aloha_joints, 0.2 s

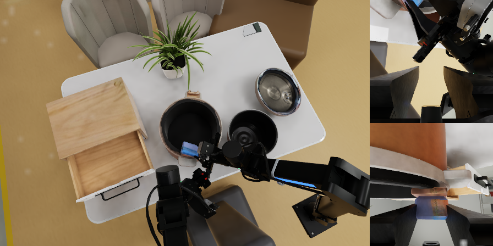R joints 37 110 51 29 -8 -9, 371 63 243, 55 66 -51, -76 65 1, 35. L joints -14 81 61 -50 40 146, 269 84 337, 11 -66 -75, 20 -72 66, 33. Camera 271 151 1064, 26 -11 -96, -39 -92 0
[-0.245, 1.418, 1.070, -0.866, 0.696, 2.541, 0.39, 0.649, 1.916, 0.890, 0.500, -0.144, -0.160, 0.42]

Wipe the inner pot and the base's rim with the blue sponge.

[-0.245, 1.418, 1.070, -0.866, 0.696, 2.541, 0.40, 0.681, 2.054, 1.098, 0.397, -0.150, -0.169, 0.00]
